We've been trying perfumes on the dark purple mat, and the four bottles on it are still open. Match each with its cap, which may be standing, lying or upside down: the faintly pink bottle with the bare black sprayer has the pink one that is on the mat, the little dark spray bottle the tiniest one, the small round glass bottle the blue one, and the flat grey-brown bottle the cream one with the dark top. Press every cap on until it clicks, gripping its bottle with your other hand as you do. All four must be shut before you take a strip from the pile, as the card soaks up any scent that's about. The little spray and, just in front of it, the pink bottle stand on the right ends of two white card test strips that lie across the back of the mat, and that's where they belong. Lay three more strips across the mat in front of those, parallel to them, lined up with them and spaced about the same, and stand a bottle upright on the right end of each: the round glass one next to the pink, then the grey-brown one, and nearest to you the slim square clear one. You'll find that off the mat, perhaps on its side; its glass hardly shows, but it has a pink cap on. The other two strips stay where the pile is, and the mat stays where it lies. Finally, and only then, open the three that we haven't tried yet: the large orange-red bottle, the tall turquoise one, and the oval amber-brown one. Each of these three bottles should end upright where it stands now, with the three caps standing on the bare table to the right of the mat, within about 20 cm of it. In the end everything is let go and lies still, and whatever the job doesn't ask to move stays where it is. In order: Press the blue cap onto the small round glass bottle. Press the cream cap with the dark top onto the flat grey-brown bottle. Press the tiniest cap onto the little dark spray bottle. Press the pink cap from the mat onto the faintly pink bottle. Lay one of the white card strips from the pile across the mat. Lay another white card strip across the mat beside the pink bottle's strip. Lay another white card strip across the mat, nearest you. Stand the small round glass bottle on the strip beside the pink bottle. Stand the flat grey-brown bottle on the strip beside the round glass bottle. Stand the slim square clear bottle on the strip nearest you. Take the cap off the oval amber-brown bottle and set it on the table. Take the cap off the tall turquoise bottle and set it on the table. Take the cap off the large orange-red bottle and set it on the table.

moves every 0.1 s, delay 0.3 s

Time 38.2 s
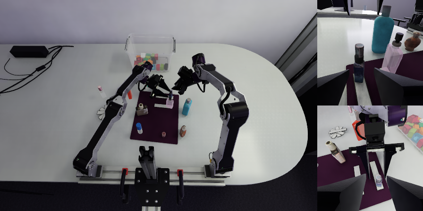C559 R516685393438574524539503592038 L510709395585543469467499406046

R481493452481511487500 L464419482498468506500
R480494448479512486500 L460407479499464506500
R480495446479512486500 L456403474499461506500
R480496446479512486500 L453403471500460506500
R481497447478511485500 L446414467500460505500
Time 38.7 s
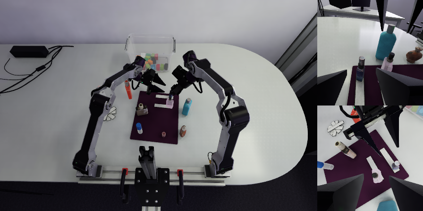C559 R513682378457590511560519577043 L504695395587548488490493401050

R481498447478511485500 L440426465500460505500
R482505451477512485500 L433447461500462505500
R484511453476513484500 L430465459500465505500
R488523462475514484500 L430482459500469505500
R490532469474514484500 L436492462500474505500
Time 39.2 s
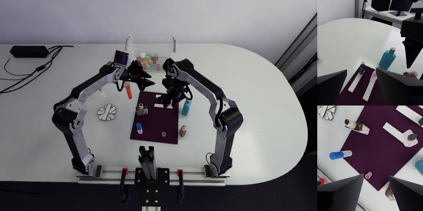C559 R507681353480597483583526549043 L486668387576558529541491409050

R494544480474514483500 L440504465498475505500
R496551487474514483500 L442511467498474505500
R498550491477513485500 L445521469498474505500
R500546493479512487500 L448527470498475504500
R501532496485509490500 L455532473498477504500
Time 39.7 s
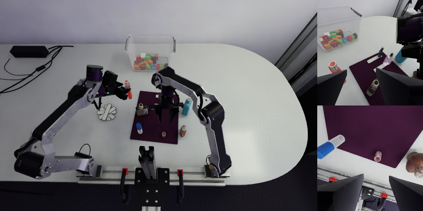C559 R503693339495586449598515516043 L455663372547565560581495442050

R501521498490506493500 L462532477498480504500
R499510498495503497500 L475523484499487502500
R499503499 L484515490499492501500
L492507496500495501500
L497503498
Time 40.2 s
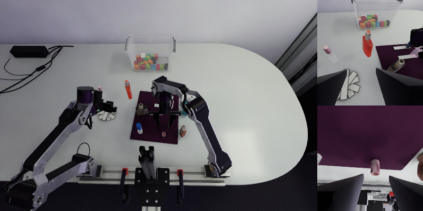C559 R503708337500572430600501500043 L433676360516570569597501476050

hold
hold
hold
L500502499
hold
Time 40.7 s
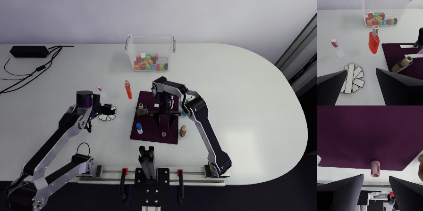C559 R502709337499571430600500499043 L430678359511571570598502482050

hold
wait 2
R500507496
R499513491
R499517488
R500517487
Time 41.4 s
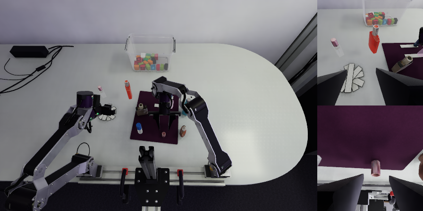C559 R502709337499571430600500499043 L430679358511571570598502483050

R499515488
R499512490
R499507494
R499504497
R498502498500499500460
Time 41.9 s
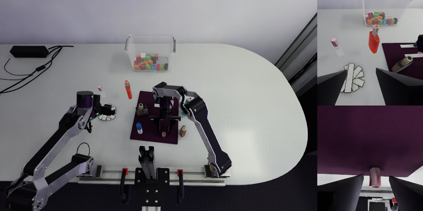C559 R503715333498571429600500498043 L430679358511571570598502483050

R498502499500499500460
R498502499500499500472
R499502498500499500482
R499502498500499500482
R499502499500499500482
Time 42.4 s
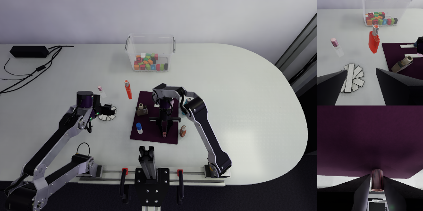C559 R503716332498571429600500498019 L430679358511571570598502483050

R499494500
R500487499
R500483500
R500482501
R500488502
R501493501
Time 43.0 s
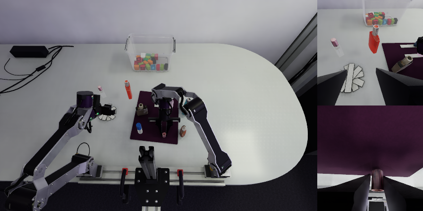C559 R502715331500570429600499499019 L430679358511571570598502483050

R501496501
R501496501
R502496500
R502496500
R501497501
hold
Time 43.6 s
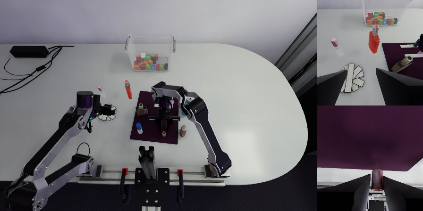C559 R502712332499571429600500499019 L430679358511571570598502483050

hold
hold
R500500500505499501490 L506502503500505499494
R500500500509499502490 L513503505501509498494
R500500502518497503490 L525505509501516498500
R499500501524496504490 L534508511500521498500
